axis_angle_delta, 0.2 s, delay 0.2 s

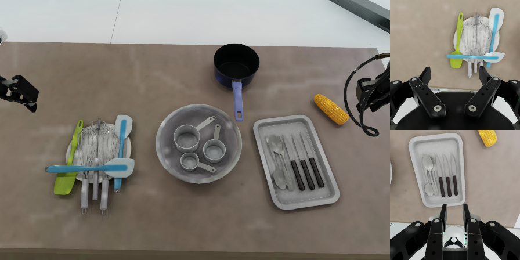R 450 -385 314, 0 0 -100, 7 -100 0, 27. L 423 408 308, 1 4 -100, 7 -100 -4, 87. Camera 143 -4 790, 45 1 -89, 3 -100 0

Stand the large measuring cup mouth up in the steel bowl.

right position: 0.0 0.0 0.0
left position: -0.8 -1.4 0.4; rotation: -0.95 0.32 0.06 2.8; gripper: 8.7
